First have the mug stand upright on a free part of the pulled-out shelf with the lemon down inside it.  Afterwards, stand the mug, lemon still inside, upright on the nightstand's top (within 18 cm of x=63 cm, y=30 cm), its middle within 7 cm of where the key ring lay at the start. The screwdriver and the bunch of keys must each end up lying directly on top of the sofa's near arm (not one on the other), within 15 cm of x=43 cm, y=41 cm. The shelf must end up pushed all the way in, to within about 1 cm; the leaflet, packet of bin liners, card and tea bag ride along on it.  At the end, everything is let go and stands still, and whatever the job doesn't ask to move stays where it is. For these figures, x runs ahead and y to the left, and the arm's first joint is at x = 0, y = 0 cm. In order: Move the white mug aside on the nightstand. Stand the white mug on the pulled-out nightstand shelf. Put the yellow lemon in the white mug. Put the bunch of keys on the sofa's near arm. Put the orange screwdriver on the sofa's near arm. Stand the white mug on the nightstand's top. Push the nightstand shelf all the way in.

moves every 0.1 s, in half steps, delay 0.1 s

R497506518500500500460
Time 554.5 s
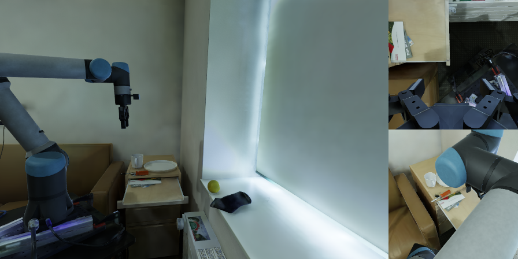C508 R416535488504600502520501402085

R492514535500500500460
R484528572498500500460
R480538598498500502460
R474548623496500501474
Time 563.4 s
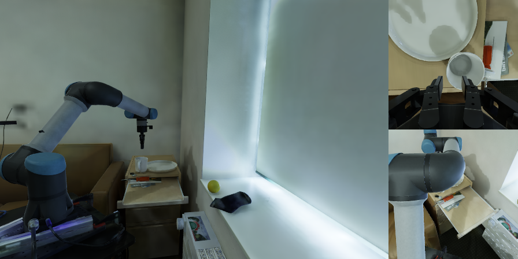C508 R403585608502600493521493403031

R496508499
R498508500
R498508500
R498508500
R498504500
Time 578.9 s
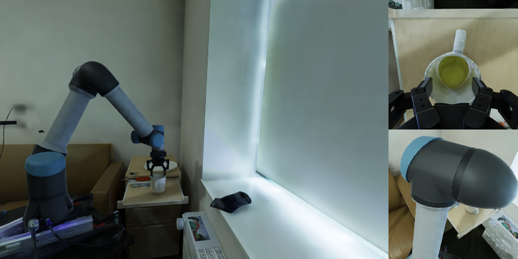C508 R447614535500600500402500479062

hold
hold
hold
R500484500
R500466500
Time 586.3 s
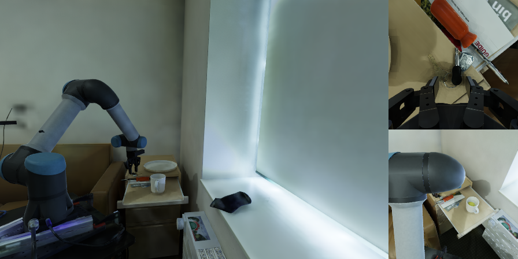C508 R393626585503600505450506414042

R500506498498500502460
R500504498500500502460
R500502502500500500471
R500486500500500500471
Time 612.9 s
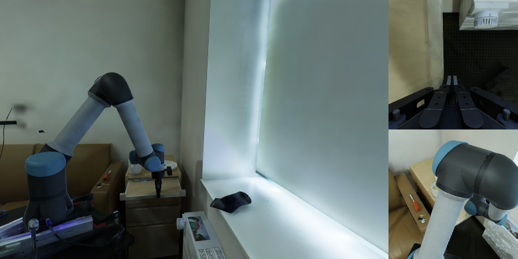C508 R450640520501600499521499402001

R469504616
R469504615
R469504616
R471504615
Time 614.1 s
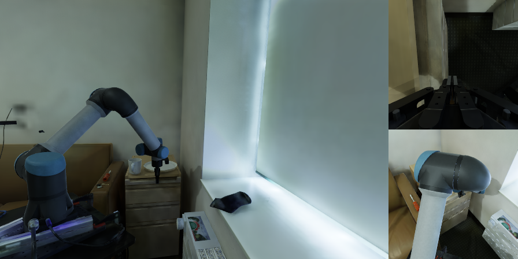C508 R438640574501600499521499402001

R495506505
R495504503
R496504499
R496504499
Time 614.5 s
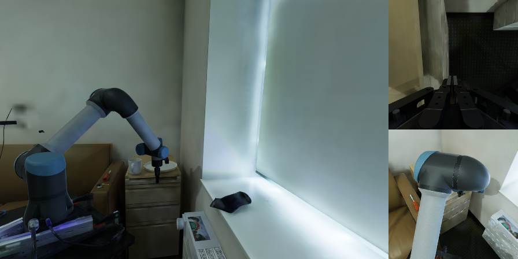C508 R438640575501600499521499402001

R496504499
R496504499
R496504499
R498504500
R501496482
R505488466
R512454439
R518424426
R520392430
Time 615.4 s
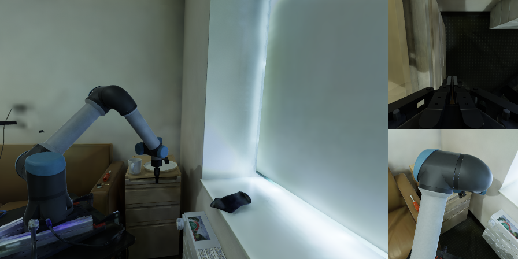C508 R438636568500600499522499402001

R515382446
R509404467502500500540
R506432475502500500540
R504470488502500500540
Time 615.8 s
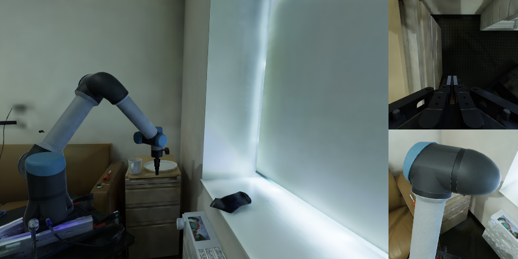C508 R441618559500600499522499402007

R503484492500500500540
R503496496500500500540
R503496496500500500540
R502496498500500498538
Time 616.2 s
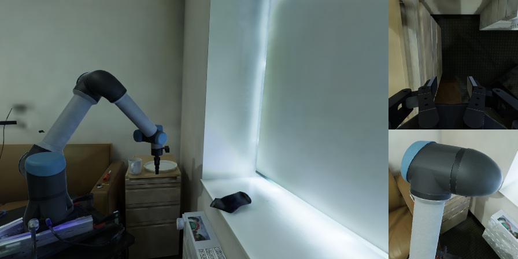C508 R441616558499600500522500402053

R502496498500500498527
R502496498500500500515
hold
hold
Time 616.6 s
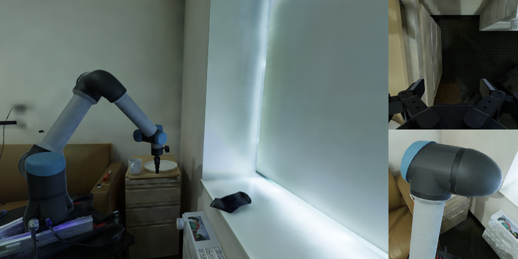C508 R441615558500600500522500402085

hold
hold
hold
hold
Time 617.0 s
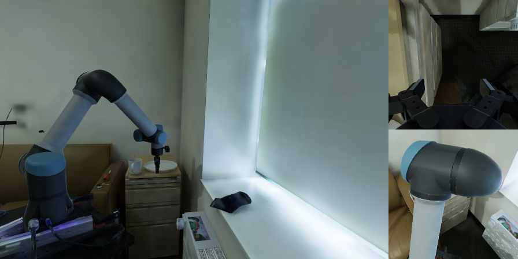C508 R441615558499600500522500402085

hold
hold
hold
hold
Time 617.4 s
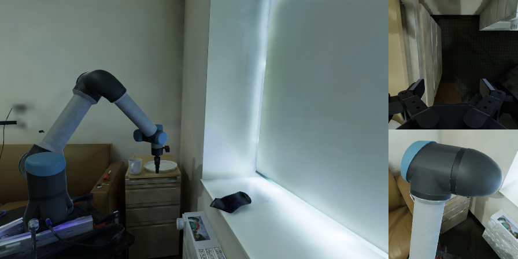C508 R441615558499600500522500402085

hold
hold
hold
hold
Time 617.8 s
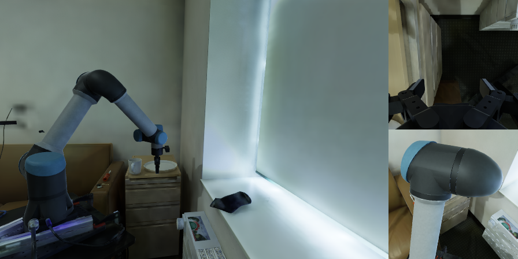C508 R441615558499600500522500402085

done
